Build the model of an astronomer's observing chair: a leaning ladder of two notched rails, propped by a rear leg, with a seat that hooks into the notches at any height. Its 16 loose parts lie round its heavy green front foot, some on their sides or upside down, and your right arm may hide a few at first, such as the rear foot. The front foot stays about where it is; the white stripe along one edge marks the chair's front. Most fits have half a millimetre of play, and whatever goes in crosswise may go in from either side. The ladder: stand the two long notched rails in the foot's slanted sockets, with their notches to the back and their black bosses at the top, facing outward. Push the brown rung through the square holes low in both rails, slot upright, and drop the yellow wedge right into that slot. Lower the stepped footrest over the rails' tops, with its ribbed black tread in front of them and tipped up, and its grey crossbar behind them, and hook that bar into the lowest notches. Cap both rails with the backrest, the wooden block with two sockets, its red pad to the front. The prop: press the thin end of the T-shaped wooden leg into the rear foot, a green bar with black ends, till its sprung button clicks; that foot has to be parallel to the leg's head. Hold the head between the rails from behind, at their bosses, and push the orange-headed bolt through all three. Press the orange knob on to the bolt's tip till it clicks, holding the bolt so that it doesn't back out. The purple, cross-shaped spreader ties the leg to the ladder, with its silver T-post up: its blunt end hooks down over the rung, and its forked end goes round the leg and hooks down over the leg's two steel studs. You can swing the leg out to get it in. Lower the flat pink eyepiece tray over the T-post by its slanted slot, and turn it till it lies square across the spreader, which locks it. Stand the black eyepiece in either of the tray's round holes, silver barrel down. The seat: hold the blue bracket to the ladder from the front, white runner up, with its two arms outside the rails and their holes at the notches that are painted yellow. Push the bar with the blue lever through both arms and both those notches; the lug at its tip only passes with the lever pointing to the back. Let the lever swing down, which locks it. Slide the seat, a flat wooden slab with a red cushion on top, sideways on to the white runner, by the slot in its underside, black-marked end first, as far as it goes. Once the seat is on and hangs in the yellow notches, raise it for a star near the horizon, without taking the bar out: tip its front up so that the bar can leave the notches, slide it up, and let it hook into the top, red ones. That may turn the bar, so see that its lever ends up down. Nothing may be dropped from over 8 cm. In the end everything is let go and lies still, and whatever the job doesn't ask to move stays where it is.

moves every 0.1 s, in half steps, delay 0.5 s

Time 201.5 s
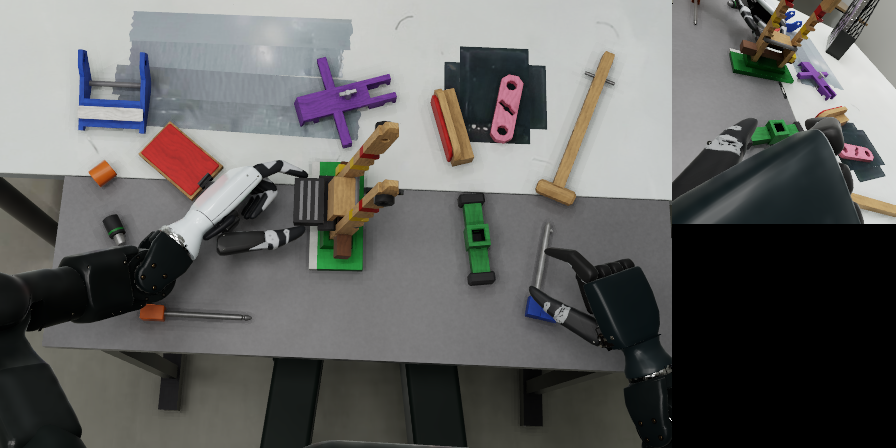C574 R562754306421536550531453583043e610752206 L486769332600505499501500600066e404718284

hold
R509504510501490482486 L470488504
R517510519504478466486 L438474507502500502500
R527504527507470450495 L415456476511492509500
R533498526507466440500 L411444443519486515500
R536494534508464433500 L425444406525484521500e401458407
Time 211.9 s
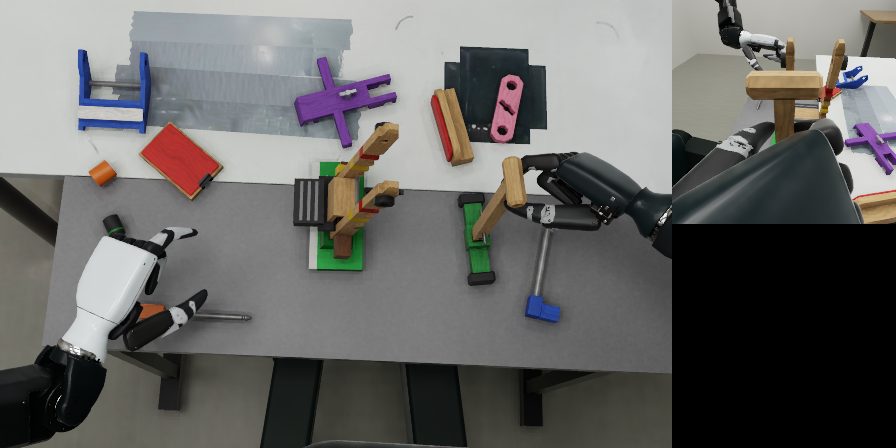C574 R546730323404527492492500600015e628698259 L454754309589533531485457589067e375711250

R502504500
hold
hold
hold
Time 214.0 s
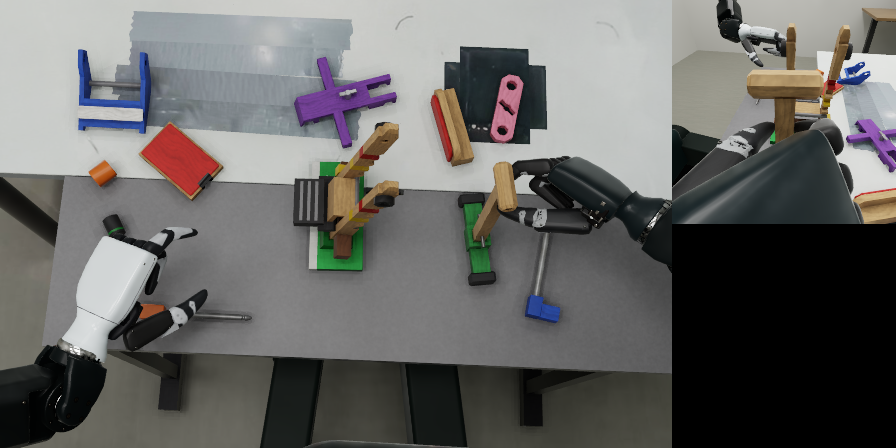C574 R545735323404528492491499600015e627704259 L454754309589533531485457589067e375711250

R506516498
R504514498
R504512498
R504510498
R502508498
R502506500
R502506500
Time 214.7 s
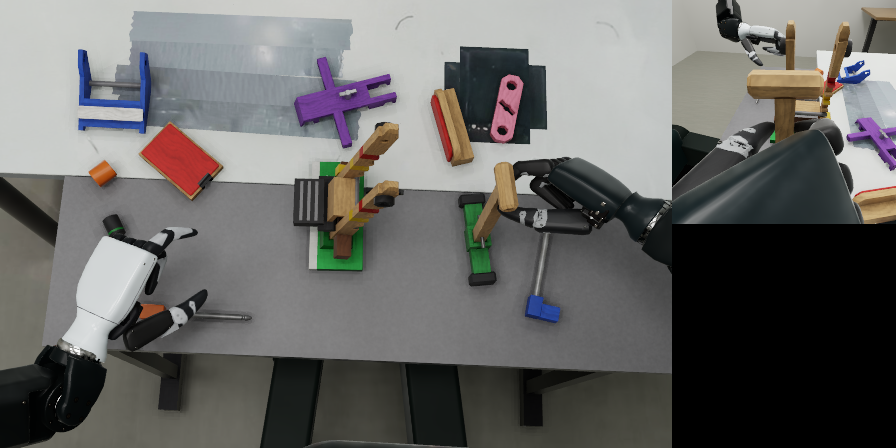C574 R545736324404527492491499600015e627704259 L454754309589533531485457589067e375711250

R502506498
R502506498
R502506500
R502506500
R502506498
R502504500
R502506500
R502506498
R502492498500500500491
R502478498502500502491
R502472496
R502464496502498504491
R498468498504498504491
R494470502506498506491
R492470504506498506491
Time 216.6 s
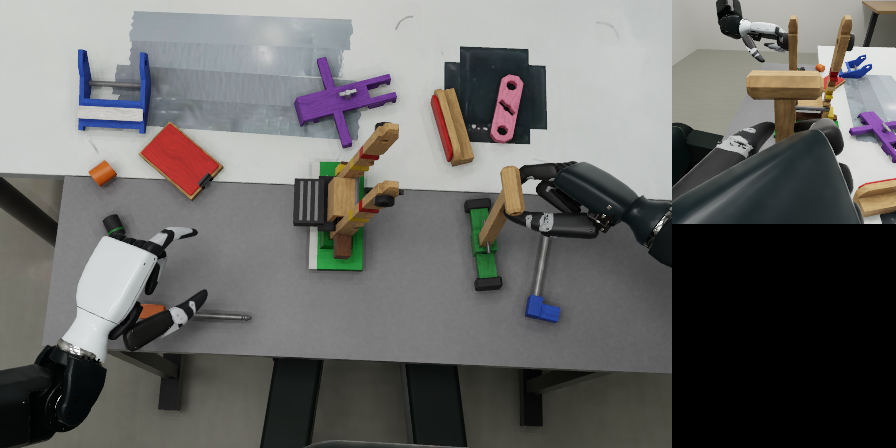C574 R547736322405529492492501600015e628703258 L454754309589533531485457589067e375711250

R494480502
R496486502
R498492504
R500496502
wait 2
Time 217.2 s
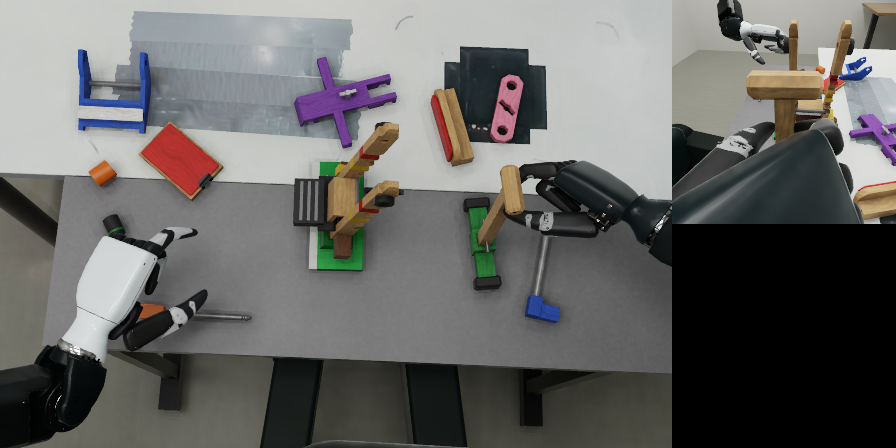C574 R547735322405529491491501600015e628703258 L454754309589533531485457589067e375711250

hold
hold
R498468502500500496491
R498436502500500492491
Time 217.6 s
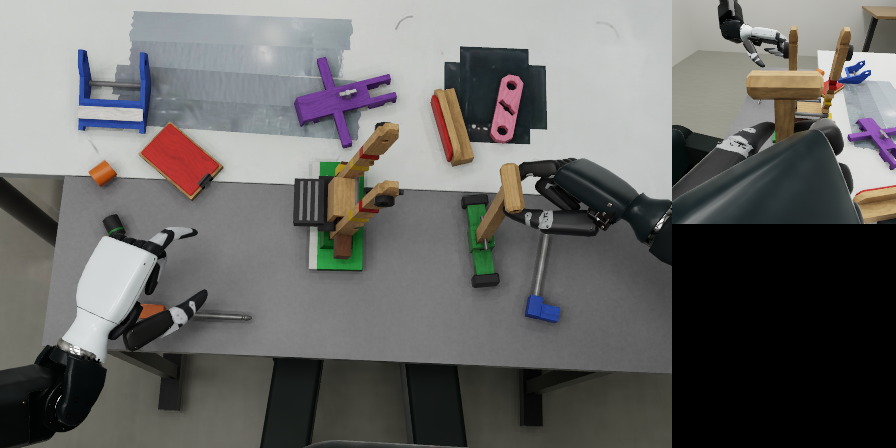C574 R546733323404528492491500600015e628701258 L454754309589533531485457589067e375711250

R488398509505502482491
R481380515507504472491
R455432524510504457491
R434490536511504447491
R425554524506500458491
R429584512504496468491
R444590509503498474491
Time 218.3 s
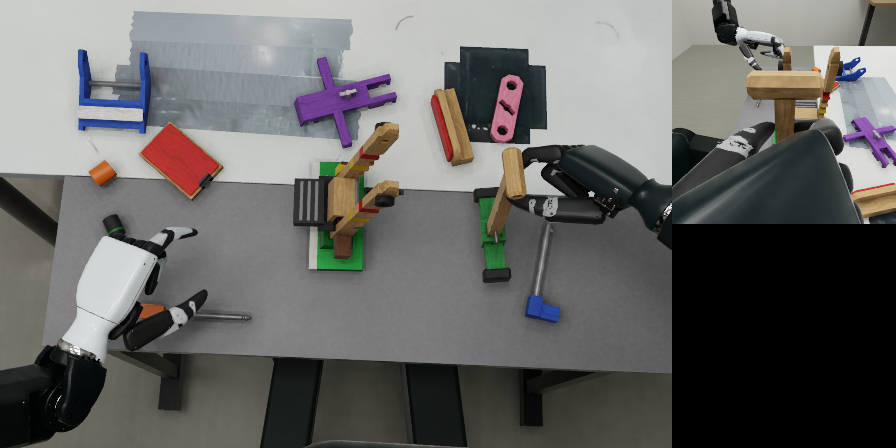C574 R545722324407536494495503600015e627693260 L454754309589533531485457589067e375711250

R452586507501498476491
R446554503501496484491
R440526501501496488491
R458508500502496494491e448472531
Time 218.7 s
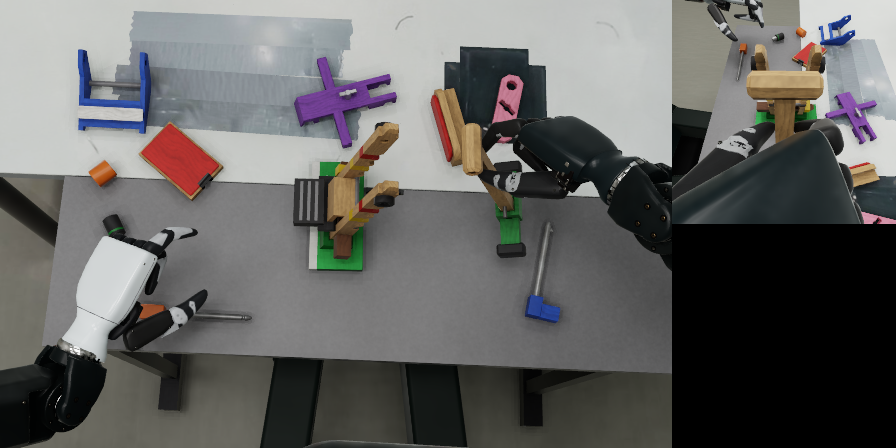C574 R536724330421562501501500600015e618679272 L454754309589533531485457589067e375711250

R480500499504494496491
R496500502
hold
hold
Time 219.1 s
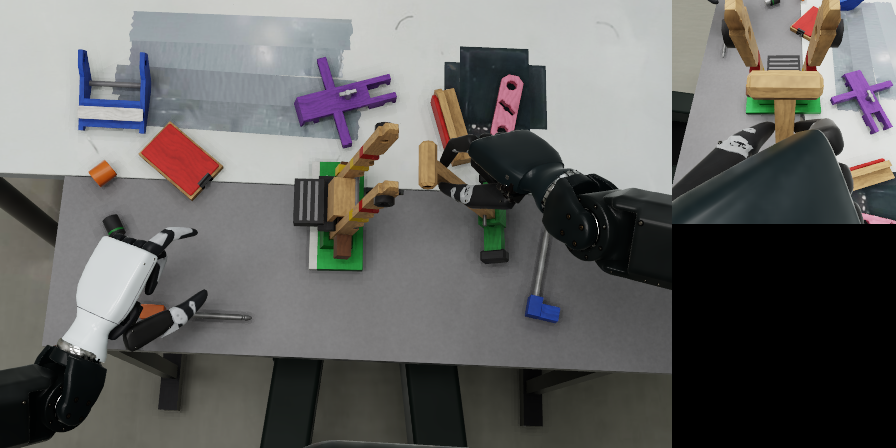C574 R528739331430571502503500600015e605673283 L454754309589533531485457589067e375711250

hold
hold
hold
hold
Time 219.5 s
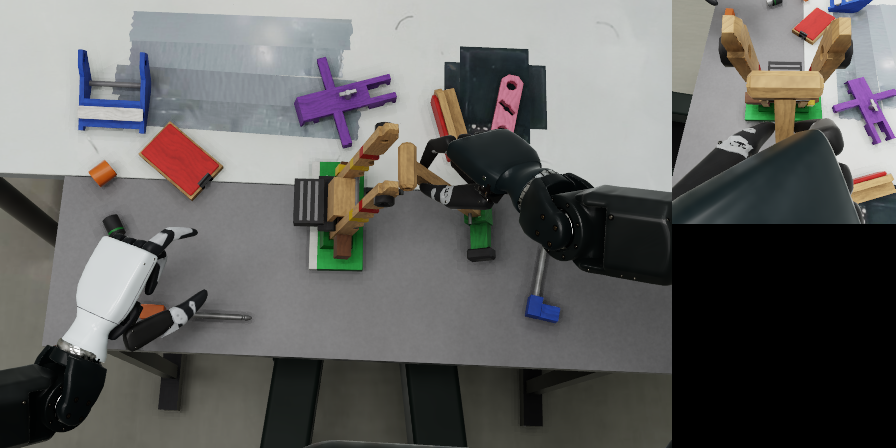C574 R523739331431572501501499600015e600670286 L454754309589533531485457589067e375711250

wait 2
R500498500
R502498498
R494498498
R486498499e470470510
R484496499e460462510
R478492499
R478490501
R482494501
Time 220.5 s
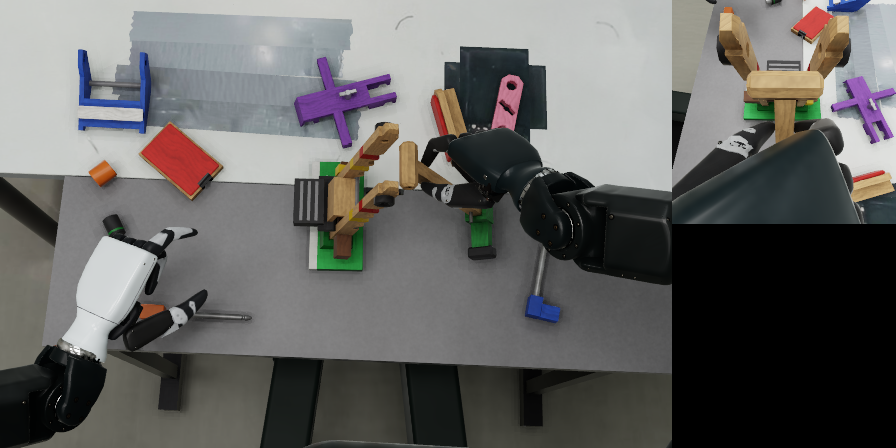C574 R524739332431573502501498600015e599669286 L454754309589533531485457589067e375711250

R486496501e466470506
R486496501e458464506
R484494501
R484494501
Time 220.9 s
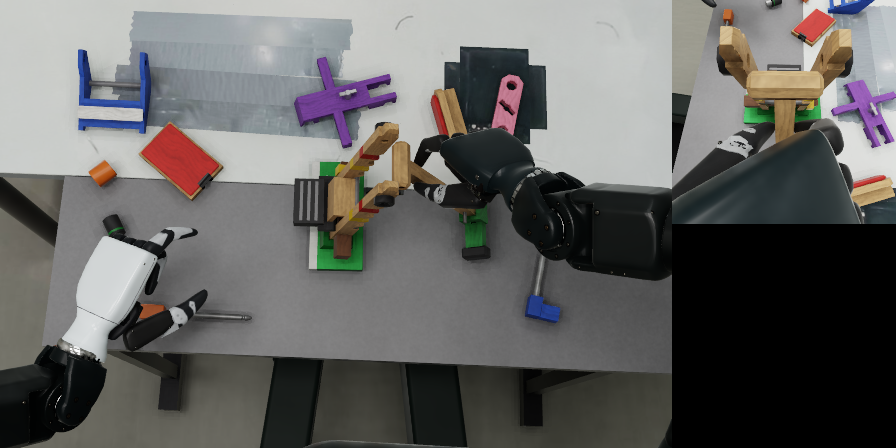C574 R521738331432573502501498600015e594664288 L454754309589533531485457589067e375711250

R492498500
Re484488501
Re486488501
hold
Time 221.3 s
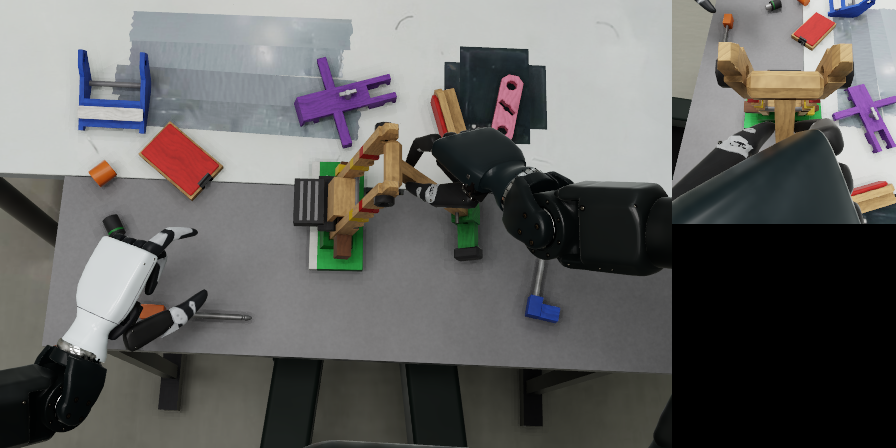C574 R519738331431573502501499600015e589661289 L454754309589533531485457589067e375711250

hold
hold
hold
hold
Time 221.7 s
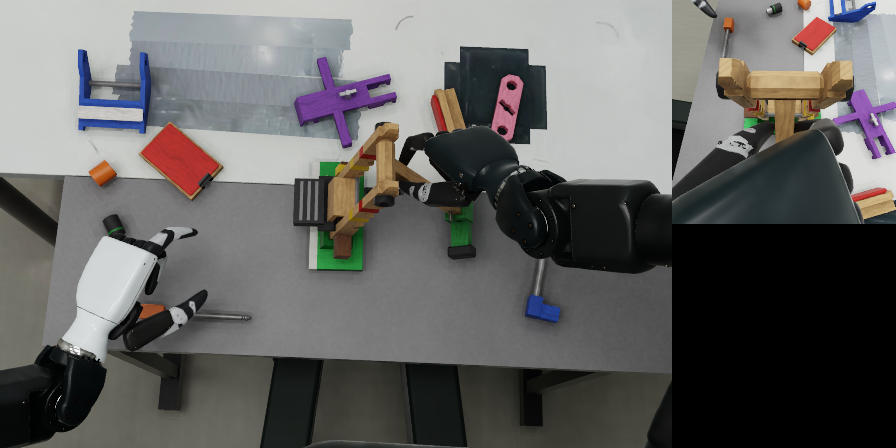C574 R517737331431573501500498600015e587659289 L454754309589533531485457589068e375711250

hold
hold
hold
R498500498500502498491
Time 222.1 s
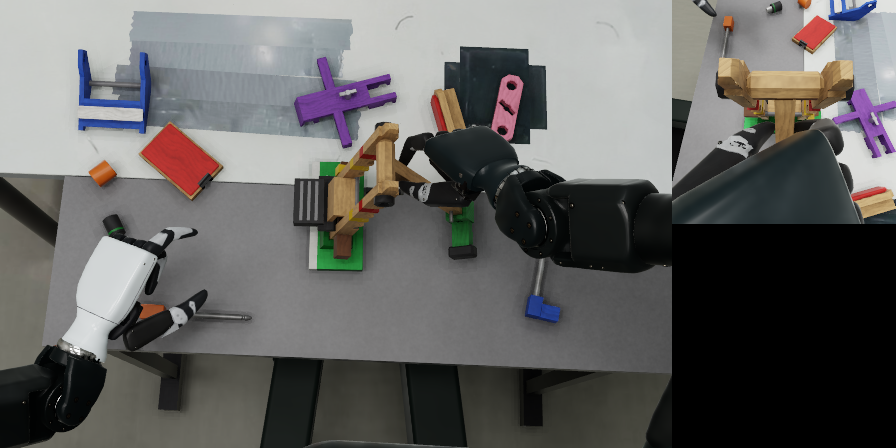C574 R517737331432573501500498600015e586659289 L454754309589533531485457589068e375711250

R498502496
R498502494
R500502496e484486501
Re484486501
hold
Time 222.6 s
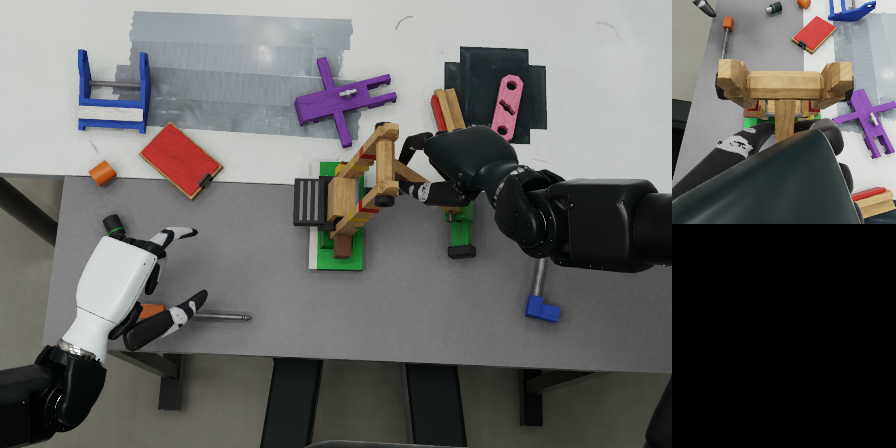C574 R517737332431573502501498600015e586658290 L454754309589533531485457589068e375711250

hold
hold
hold
R500500500
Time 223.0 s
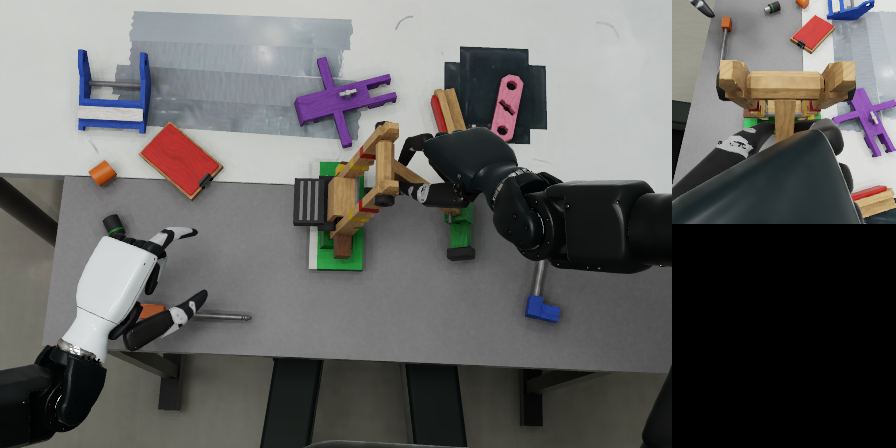C574 R517737331432573502502498600015e584657290 L454754309589533531485457589068e375711250

R498498502
Re486488499
Re486488499
hold
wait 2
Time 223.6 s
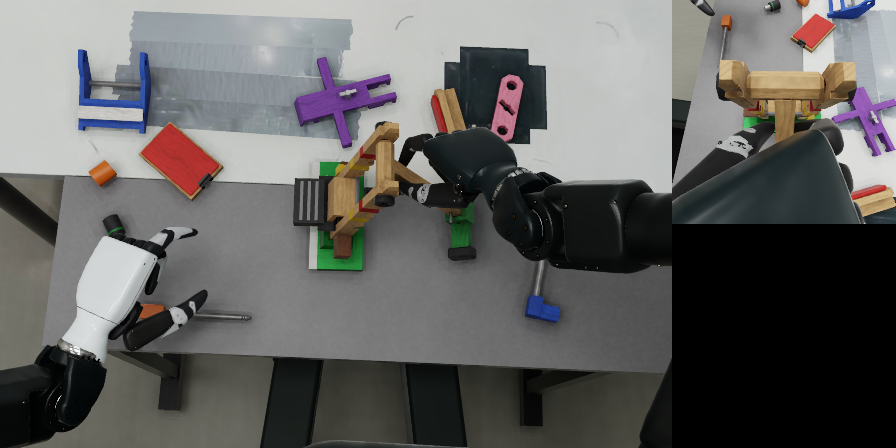C574 R517737331432573502502498600015e583656290 L454754309589533531485457589068e375711250

hold
L475518489494502506464
L451534481487504513464
L417544474477504523487
